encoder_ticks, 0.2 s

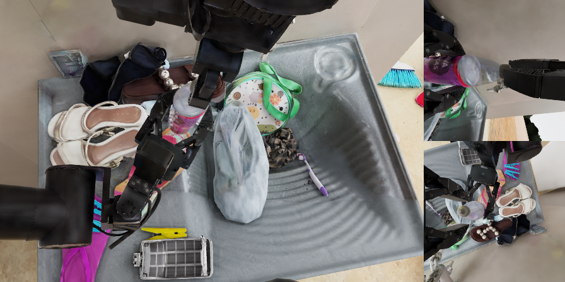R joints 44 -152 -68 -102 -108 67 10, 442 -48 287, 20 18 -96, 93 -34 12, 52. L joints 84 145 41 -120 62 -24 61, 470 -34 176, 82 -55 -16, -58 -78 -24, 64. Camera 155 -17 769, 36 -6 -93, -18 -98 0
2548,317,1277,882,821,2805,2165,52,3003,3703,2518,682,2749,1775,2738,64

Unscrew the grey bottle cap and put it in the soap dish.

2553,318,1278,876,822,2799,2161,12,3003,3703,2518,682,2749,1775,2738,36
